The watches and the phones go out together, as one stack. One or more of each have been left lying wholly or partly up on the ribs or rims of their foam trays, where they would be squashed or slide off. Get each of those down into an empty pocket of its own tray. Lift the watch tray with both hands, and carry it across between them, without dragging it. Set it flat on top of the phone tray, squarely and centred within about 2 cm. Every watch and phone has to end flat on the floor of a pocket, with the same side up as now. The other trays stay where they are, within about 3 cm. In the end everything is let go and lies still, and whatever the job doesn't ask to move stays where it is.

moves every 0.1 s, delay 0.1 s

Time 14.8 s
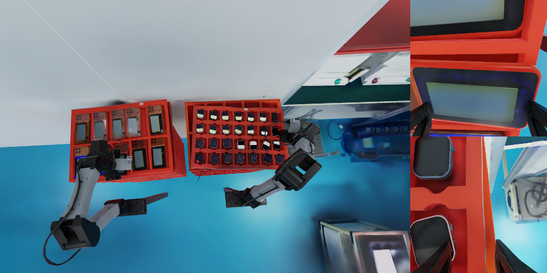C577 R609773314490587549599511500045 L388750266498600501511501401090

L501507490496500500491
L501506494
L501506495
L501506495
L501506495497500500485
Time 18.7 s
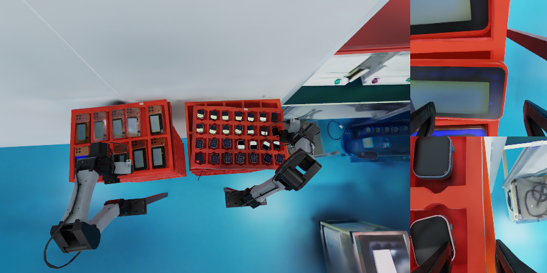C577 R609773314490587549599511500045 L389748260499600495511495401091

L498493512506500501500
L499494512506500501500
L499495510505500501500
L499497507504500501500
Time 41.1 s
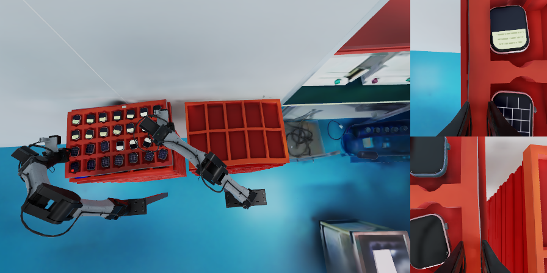C577 R447749318492586550599501514018 L323749287498588548599497510018

R505504497 L502500498
R505504498 L503500498
R504504498 L502500498
R504503498 L502499498
R504503498 L503499498
R504503498 L502499498
R504503498 L502499498
R504503498 L502499498
R504493497500501498514 L502495502500501499514
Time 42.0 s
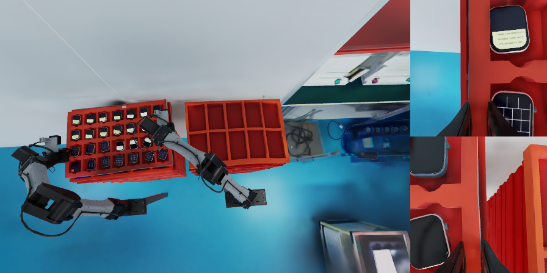C577 R447749318492586550599501514018 L323749287498588548599497510018

R503483497 L502491507500500499505
R503484498500501498507 L502491507500500500508
R498484499 L503494510
R498488501 L499494511
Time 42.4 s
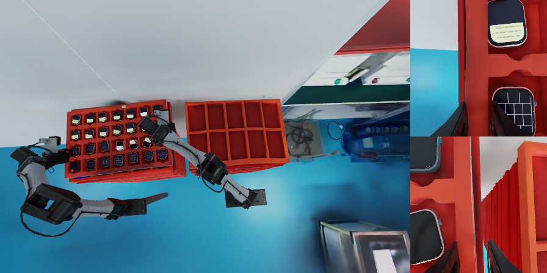C577 R449748317495588548599499513029 L323748285501589546599495509025

R498488502 L498494511502500502500
R498488502 L498494511502499502500
R498489502 L499494512502500502500
R498479503 L497484511502499502500
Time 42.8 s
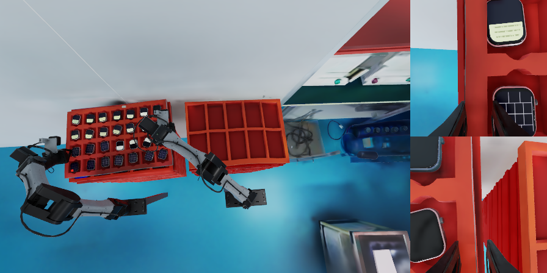C577 R449748317495588548599499513028 L323748285501589546599494509026

R498471503 L496474510503499503500
R499462499502500501532 L497462505503499502533
R500460495502500501532 L498455499503499502533
R503467478501500499518 L500453482504499503519
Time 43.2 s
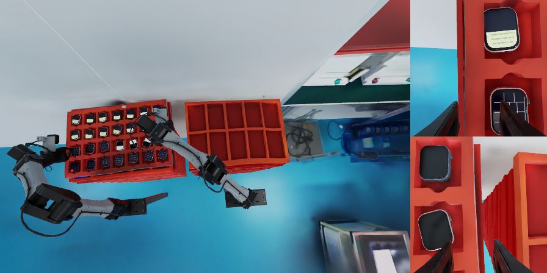C577 R448738317494587549599500513050 L324744286502590544599493509050

R504474463 L502454468504499503500
R505480457 L502460461504500504500
R504473460 L502469463504500503500
R503470479504501505500 L503480480504502503500
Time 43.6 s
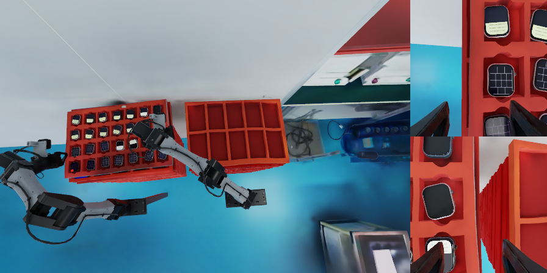C577 R449735306498589546599494515059 L324733277501589545599494511059

R503474494504502506500 L503488492504503502500
R502482502504502505500 L502492499504503503500
R501487503503502504500 L500492501504501503500
R501488503503501504500 L499492501504500503500
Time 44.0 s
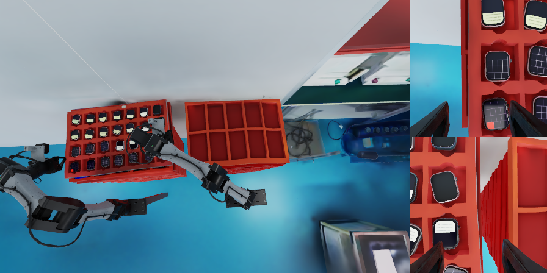C577 R449731301497588547599496515059 L325732273502589545599493510059

R500487504503501504500 L498491502504500504500
R499487504503501504500 L497491501504500504500
R498487504503501504500 L496492502503500504500
R497491504503501503500 L496495502502500503500
